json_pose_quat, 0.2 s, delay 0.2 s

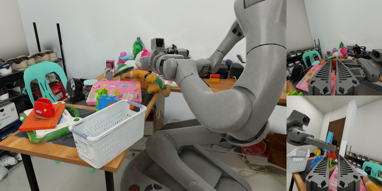R 495 4 201, 55 83 12, 80 -56 20, 36. L 491 23 240, 79 -59 -15, -61 -79 -9, 16. Camera -112 841 489, 55 -73 -40, -80 -60 -1
{"right": {"position": [0.495, 0.004, 0.201], "rotation": [0.284, -0.550, -0.371, -0.692], "gripper": 0.036}, "left": {"position": [0.491, 0.023, 0.240], "rotation": [0.178, 0.709, -0.272, 0.626], "gripper": 0.016}}

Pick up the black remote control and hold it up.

{"right": {"position": [0.472, -0.076, 0.182], "rotation": [0.271, -0.549, -0.455, -0.647], "gripper": 0.056}, "left": {"position": [0.480, 0.058, 0.238], "rotation": [0.163, 0.733, -0.247, 0.613], "gripper": 0.000}}
